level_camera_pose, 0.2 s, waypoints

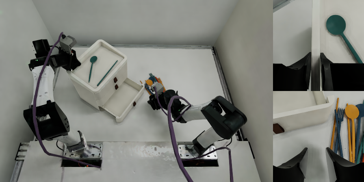R 106 903 464, -59 47 65, 73 -2 68, 33. L -294 697 574, 49 51 71, 83 -2 -56, 16. Camera 964, 2 87 50, 100 -2 0
R527726366441547565573498568033 L427674394549551571583498444016

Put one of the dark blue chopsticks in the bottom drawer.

R530728367443561555568499573034 L427674394548552571583498444000
